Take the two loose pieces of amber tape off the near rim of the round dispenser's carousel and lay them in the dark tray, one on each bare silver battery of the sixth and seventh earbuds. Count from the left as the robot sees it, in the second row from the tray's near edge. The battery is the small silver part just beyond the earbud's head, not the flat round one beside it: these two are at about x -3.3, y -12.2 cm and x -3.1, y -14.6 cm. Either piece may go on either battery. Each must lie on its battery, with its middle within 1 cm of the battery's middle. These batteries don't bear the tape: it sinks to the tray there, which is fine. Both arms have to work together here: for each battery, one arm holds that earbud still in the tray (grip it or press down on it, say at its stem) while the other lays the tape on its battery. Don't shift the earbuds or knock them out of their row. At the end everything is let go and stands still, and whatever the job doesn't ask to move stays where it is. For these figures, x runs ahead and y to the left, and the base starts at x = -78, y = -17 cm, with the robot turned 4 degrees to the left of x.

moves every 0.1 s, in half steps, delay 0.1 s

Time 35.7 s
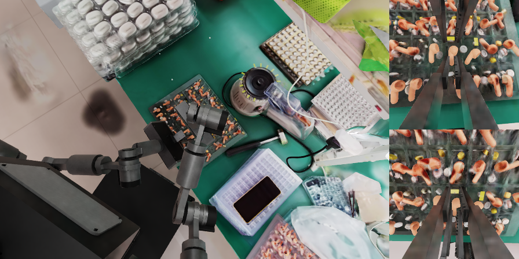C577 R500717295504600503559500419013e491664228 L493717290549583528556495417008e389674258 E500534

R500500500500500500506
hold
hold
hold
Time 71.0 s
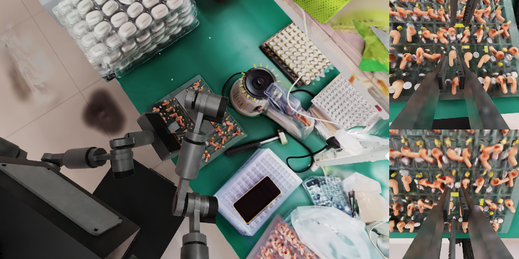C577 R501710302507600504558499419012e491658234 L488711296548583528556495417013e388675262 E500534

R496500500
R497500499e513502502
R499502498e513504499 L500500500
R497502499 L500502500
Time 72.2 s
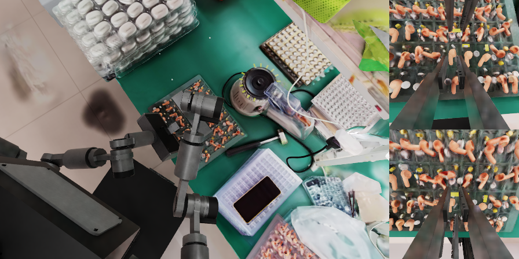C577 R499711301507600504558499419012e491659234 L488712296548583527556495417013e387675261 E500534

hold
R497502499 L501506502
L499510503
R497502499 L499510503
L501508502
R500502500 L499506503
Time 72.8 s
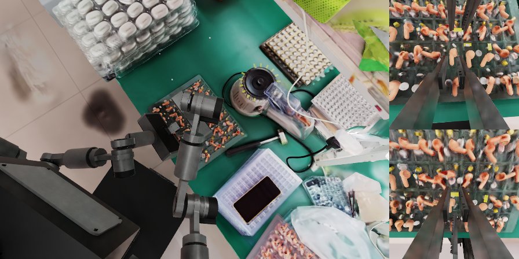C577 R499711301507600504558499419012e491659233 L488714296548583528556495417013e387676262 E500534

L499504503
R499502498 L500504500
R497502499 L502506499
R497504499 L501506502
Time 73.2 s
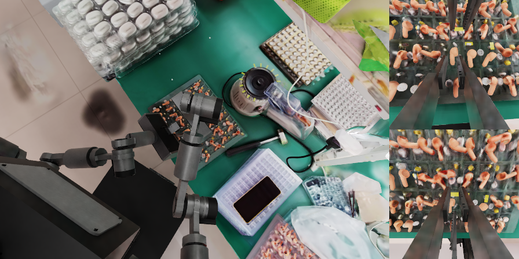C577 R499712301507600504558499419012e491659233 L488715296548583528556495417013e386676262 E500534

Re510502501 L501504502
R498502501e513502502 L500504500
hold
R499502498 L500502500
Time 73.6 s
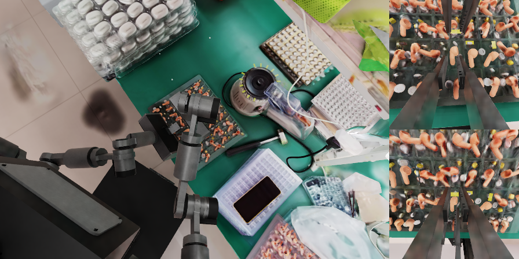C577 R497712301507600505559500419012e492660233 L488716296548583528556495417013e386676262 E500534

R499502498 L500504500
R497502499 L500504500
R497504499 L500502500
L500502500
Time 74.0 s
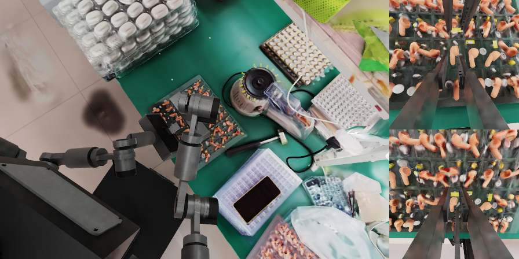C577 R497713301507600505558500419012e492660233 L488717297548583528556495417013e386676262 E500534

R498502501
R497502499 Le501498490
R497504499 Le500498488
R497504499
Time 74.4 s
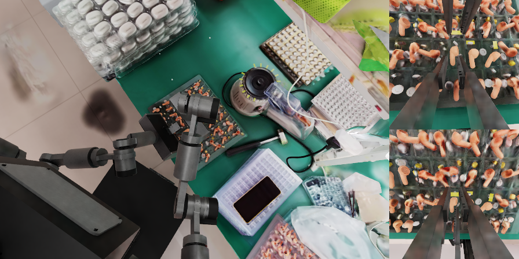C577 R497713301507600505558500419012e492660233 L488717297548583528556495417013e386676261 E500534

hold
L500500500500500500495
L499500498500500500495
L502500499500500500495
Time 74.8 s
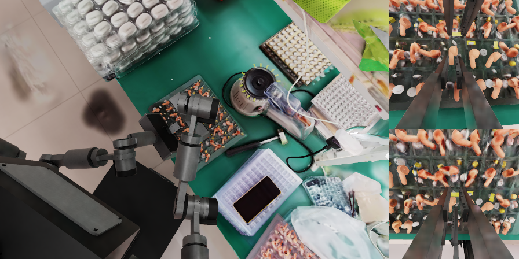C577 R497714301507600505558500419012e491660232 L488717297548583528556495417010e386676261 E500534

L502500499500502500495
L500500500500502500495
L500500500500500500495
L500500500500500500495
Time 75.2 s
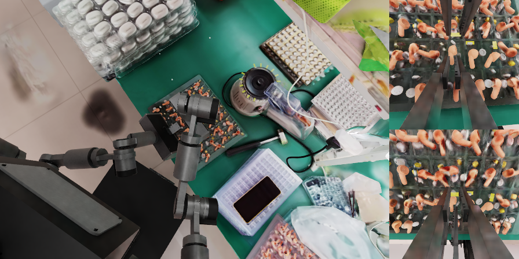C577 R497714301507600505558500419012e491660232 L488717297549583528556495417007e386676261 E500534

L500500500500500500509
hold
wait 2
R500506500
R501512502
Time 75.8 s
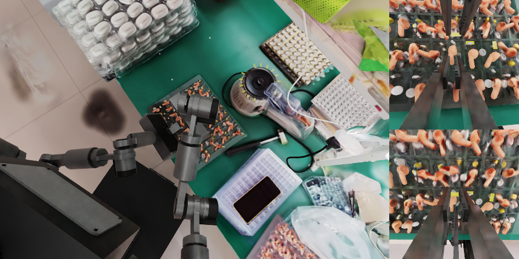C577 R497714301507600505558500419013e491660232 L488717297549583528556495417007e386676261 E500534

R501514502
R500508500
R499506498
R497508499
